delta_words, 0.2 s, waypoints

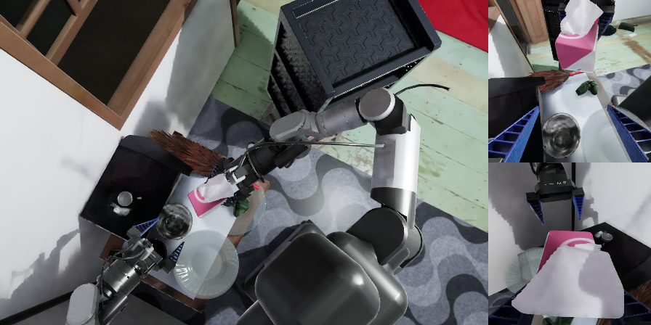R -92 1078 73, -77 34 -53, -57 0 82, 74. L -226 1086 -43, 58 50 65, 74 0 -67, 103. Camera 1362, 0 99 15, 100 0 0

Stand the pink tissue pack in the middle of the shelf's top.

R right 42 up 41 away 34 cw 6 close 40 L left 15 up 12 near 18 tipaway 0 open 1
